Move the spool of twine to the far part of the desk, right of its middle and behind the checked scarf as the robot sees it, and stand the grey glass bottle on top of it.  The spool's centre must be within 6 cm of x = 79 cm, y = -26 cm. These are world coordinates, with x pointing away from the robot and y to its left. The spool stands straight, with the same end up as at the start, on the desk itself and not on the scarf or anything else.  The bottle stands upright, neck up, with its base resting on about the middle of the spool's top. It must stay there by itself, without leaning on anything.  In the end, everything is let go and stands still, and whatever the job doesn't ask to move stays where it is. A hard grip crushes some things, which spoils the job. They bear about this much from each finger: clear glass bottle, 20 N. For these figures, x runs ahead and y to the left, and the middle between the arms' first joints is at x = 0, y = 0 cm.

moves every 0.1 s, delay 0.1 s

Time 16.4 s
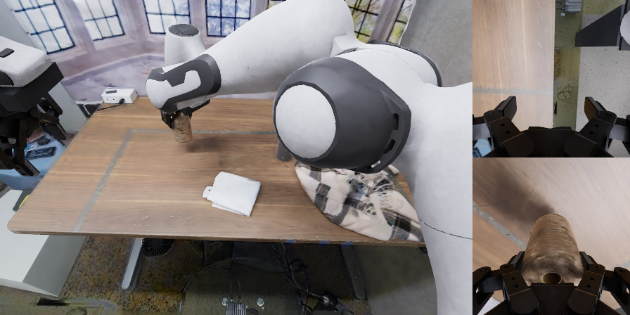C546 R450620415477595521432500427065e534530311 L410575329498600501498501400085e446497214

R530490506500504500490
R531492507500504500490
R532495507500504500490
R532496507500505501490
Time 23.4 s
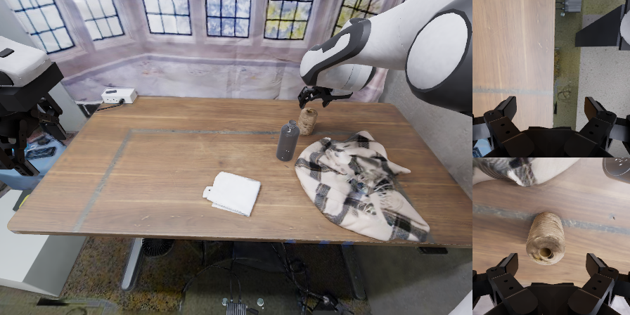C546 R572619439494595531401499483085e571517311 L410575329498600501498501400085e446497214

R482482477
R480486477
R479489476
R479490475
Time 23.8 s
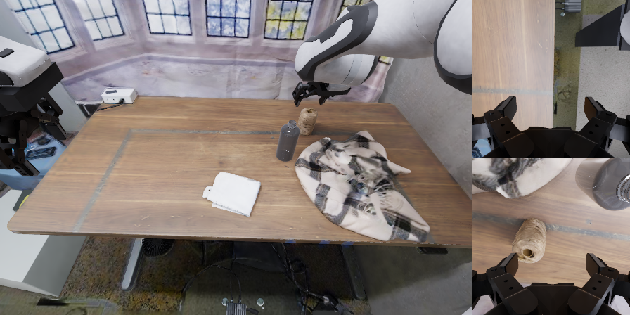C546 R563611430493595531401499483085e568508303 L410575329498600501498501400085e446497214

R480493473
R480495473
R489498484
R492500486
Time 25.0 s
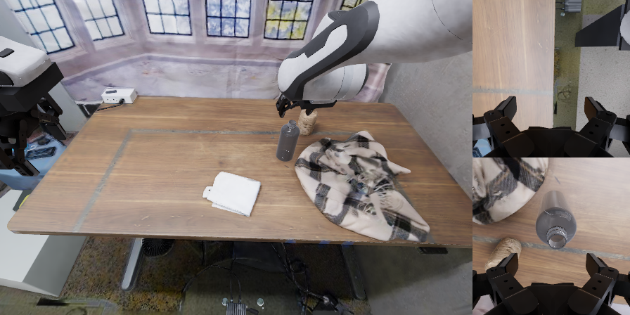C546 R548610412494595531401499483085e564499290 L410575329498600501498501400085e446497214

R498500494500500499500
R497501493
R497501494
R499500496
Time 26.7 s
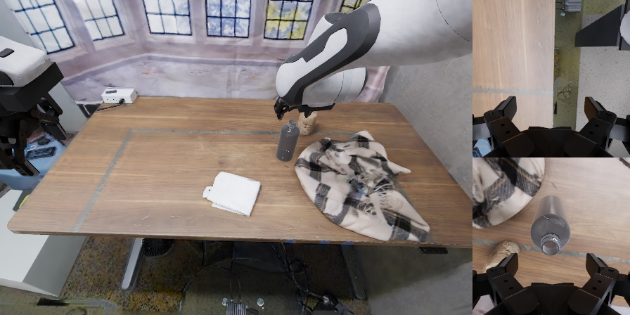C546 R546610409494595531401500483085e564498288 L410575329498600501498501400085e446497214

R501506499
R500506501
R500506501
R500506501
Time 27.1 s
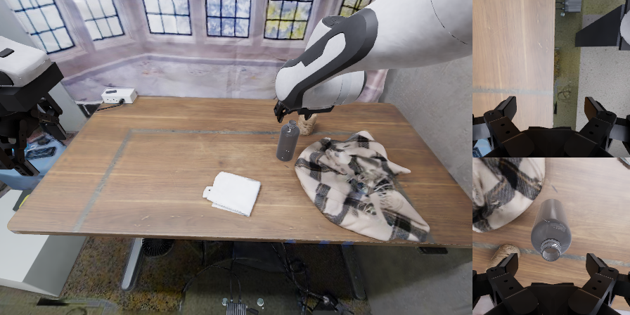C546 R546612408496595530401500484085e563498288 L410575329498600501498501400085e446497214

R500507501
R500507501
R500506501
R501506501
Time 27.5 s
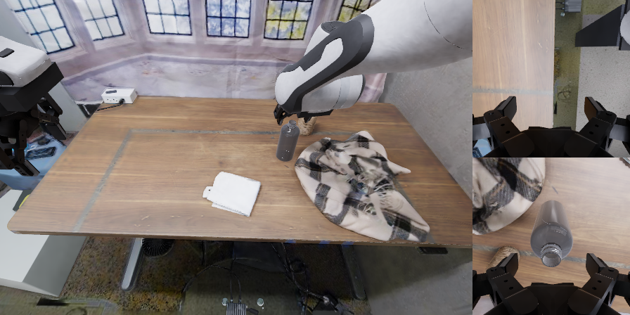C546 R546615408496595530401501484085e563499289 L410575329498600501498501400085e446497214

R501506500
R500506500
R500507501
R500507502
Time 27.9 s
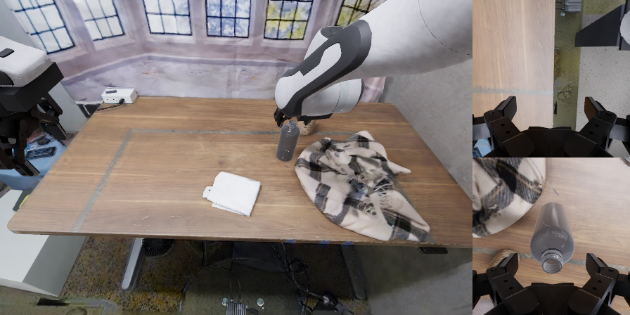C546 R547617407496595530401501484085e563500290 L410575329498600501498501400085e446497214

R500506502
R500506502
R499506501
R499506501
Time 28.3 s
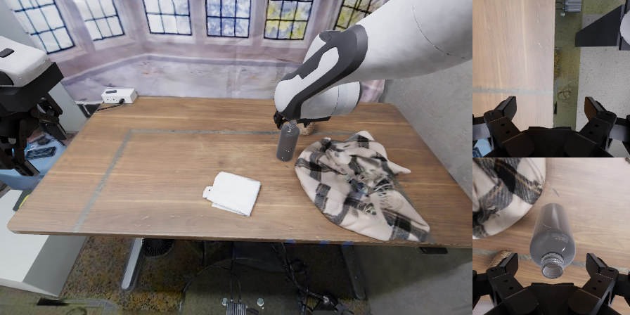C546 R547619407496595530401501484085e563500291 L410575329498600501498501400085e446497214

R499506501501499501479
R499504502501499501479
R500505501500500501482
R500505502500500500491
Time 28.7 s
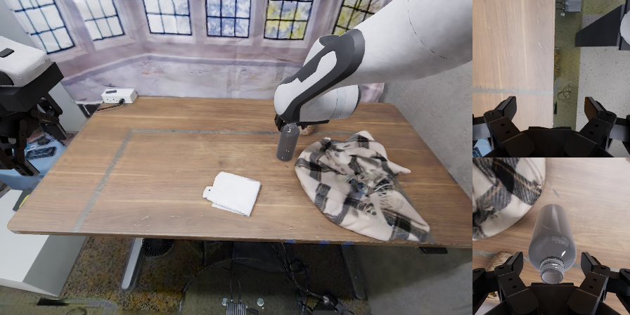C546 R547621407496595530401501484068e563501292 L410575329498600501498501400085e446497214

R499505502
R499505502
R499505502
R500505502
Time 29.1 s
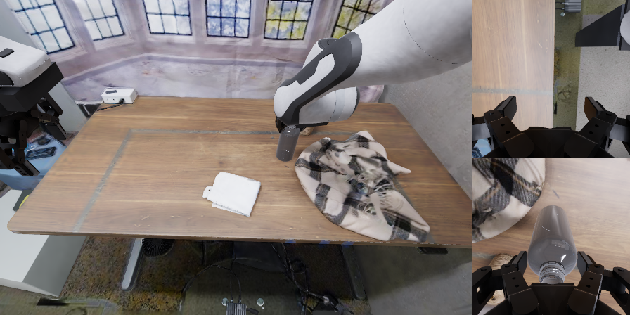C546 R547623407496595530401501484064e563501293 L410575329498600501498501400085e446497214

R500506502
R500506502
R500508501
R500500500
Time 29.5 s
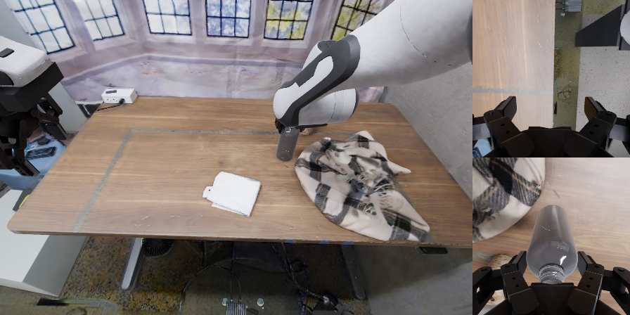C546 R547623408496595531401501484064e562502294 L410575329498600501498501400085e446497214

hold
hold
hold
R500494501
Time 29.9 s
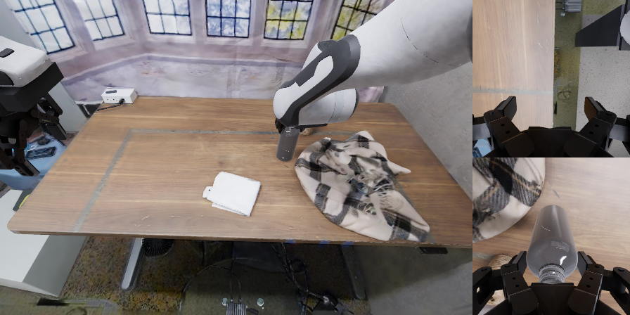C546 R547623407496595530401501484064e563502293 L410575329498600501498501400085e446497214

R500488501
R500477500
R500471500
R500469500
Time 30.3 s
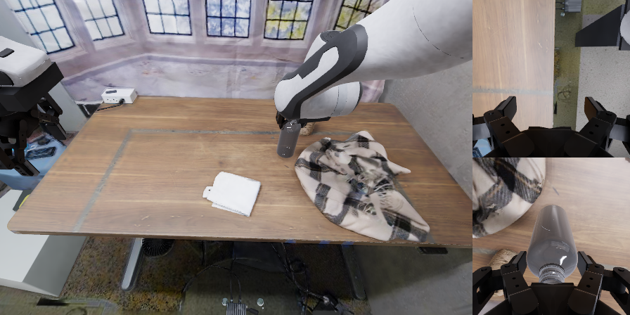C546 R547617408495595531401500484064e563500290 L410575329498600501498501400085e446497214

R500471500
R500474500
R500474500
R500485501
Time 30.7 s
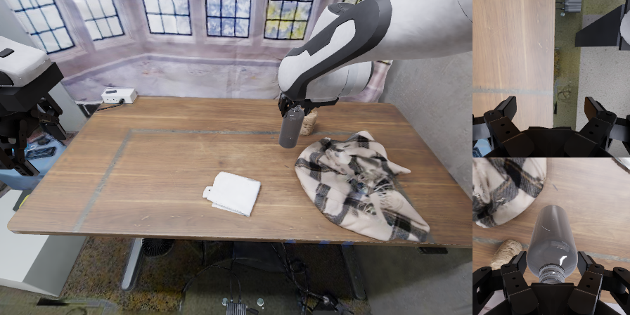C546 R547604408495595530401500484064e564496284 L410575329498600501498501400085e446497214

R500496501
R500504501
R500502501
hold
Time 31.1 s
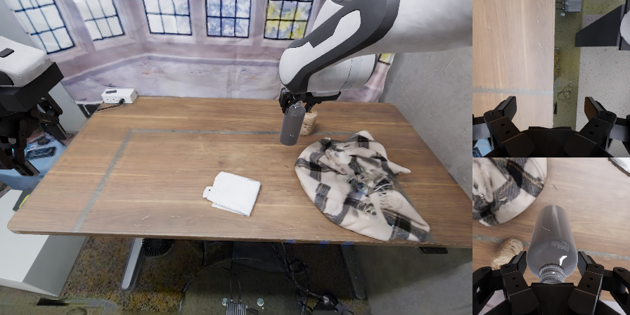C546 R547602407495595530401500484064e564496283 L410575329498600501498501400085e446497214

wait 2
R503489505
R506479509
R510473514
R512475517
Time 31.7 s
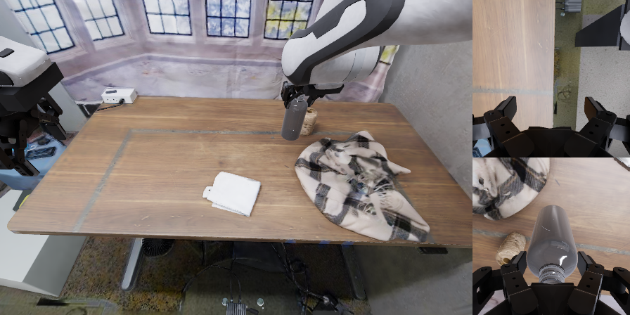C546 R549596410496595531401501484064e565495283 L410575329498600501498501400085e446497214

R515483521
R516487525
R517493527
R517496528
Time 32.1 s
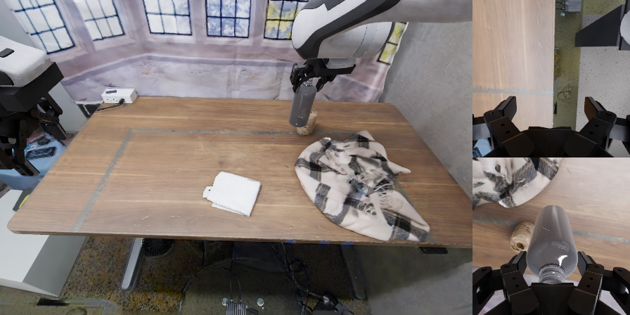C546 R555589419496595531401501484064e566497286 L410575329498600501498501400085e446497214

R517499528
R518500528
R517500528
R517501528
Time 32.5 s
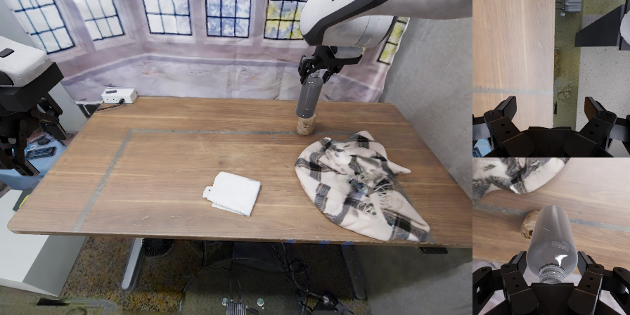C546 R563588430496595531401501484064e567502295 L410575329498600501498501400085e446497214

R509501517
R508502515
R508501514
R511502518501499501500
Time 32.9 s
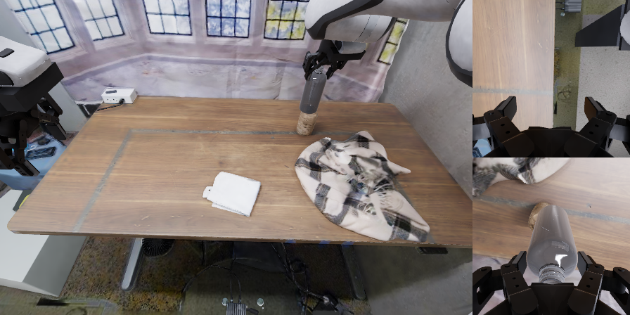C546 R568588437496595531401501484064e568507301 L410575329498600501498501400085e446497214

R508503512
R503502508
R502502508
R504504509
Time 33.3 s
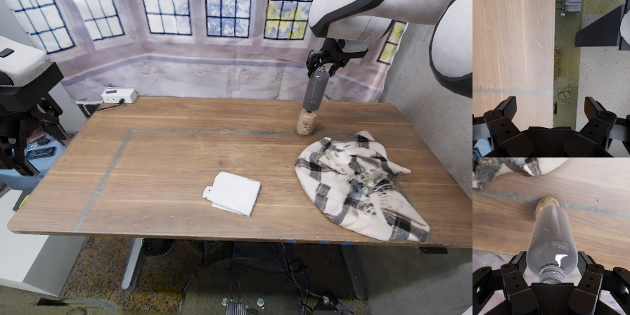C546 R572589442496595531401501484064e569510305 L410575329498600501498501400085e446497214

R505504508
R503502507
R502501506
R503503507
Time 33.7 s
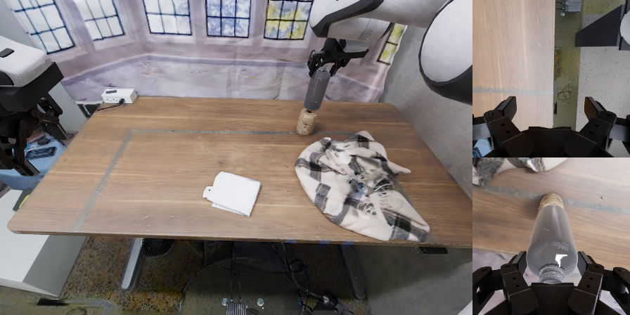C546 R574590445496595531401501484064e570512307 L410575329498600501498501400085e446497214

R503503506
R501502503
hold
R498500500
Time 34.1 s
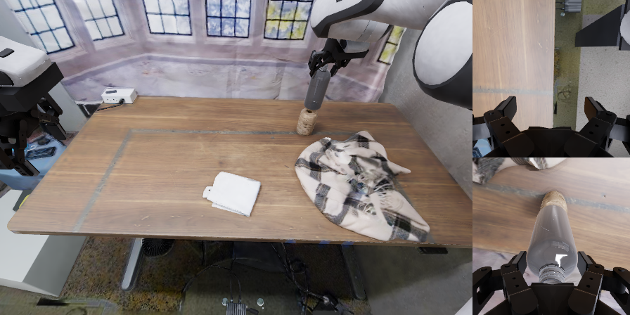C546 R575591446496595531401501484064e570514309 L410575329498600501498501400085e446497214

hold
hold
hold
hold
hold
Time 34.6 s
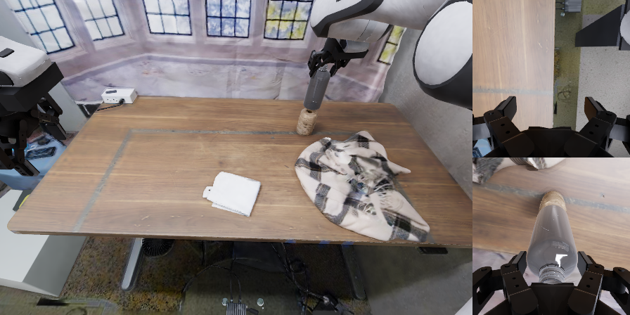C546 R574591446495595531401501483064e570514309 L410575329498600501498501400085e446497214

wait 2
R500505501
R500509501
R500511501499500501500
R500508502
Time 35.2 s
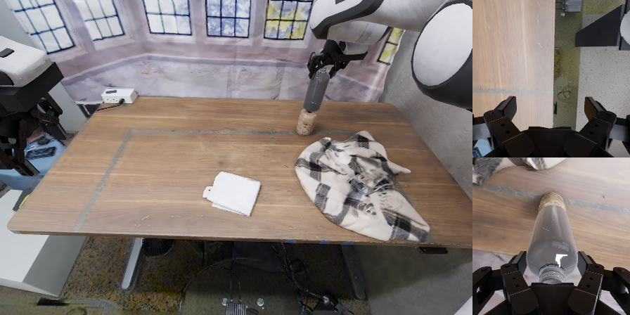C546 R574593446495595531401500483064e570515309 L410575329498600501498501400085e446497214

R500504502
R500505501
R499507500
R500506500
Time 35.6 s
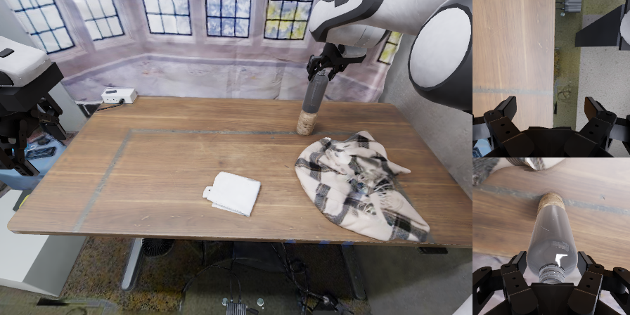C546 R574596446494595530401499483064e570516310 L410575329498600501498501400085e446497214

R500503501
R500502501
R500502501501500500521
R500501501501500500521
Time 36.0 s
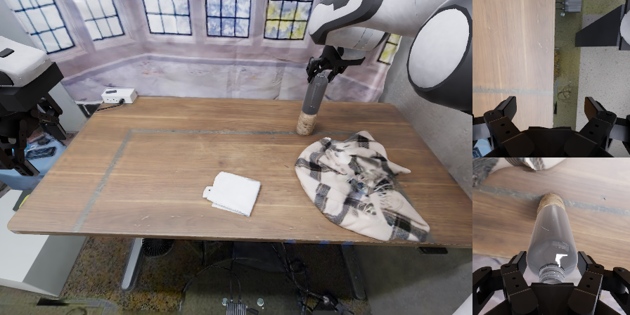C546 R574597446494595530401499483065e570516310 L410575329498600501498501400085e446497214

R500501500500500500518
R500501500500500500510
hold
hold
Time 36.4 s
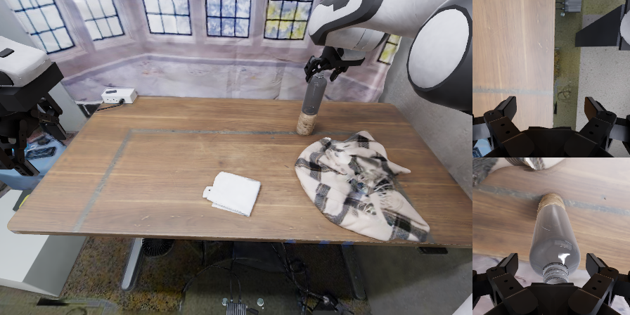C546 R574597446494595530401499483085e570516310 L410575329498600501498501400085e446497214

hold
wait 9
R501489496
R501478493
R502470487
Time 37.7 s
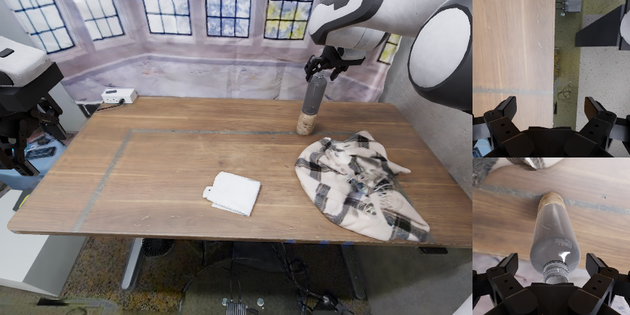C546 R574593446494595531401499483085e571514308 L410575329498600501498501400085e446497214

R503471484
R504476482
R504477480
R505479477
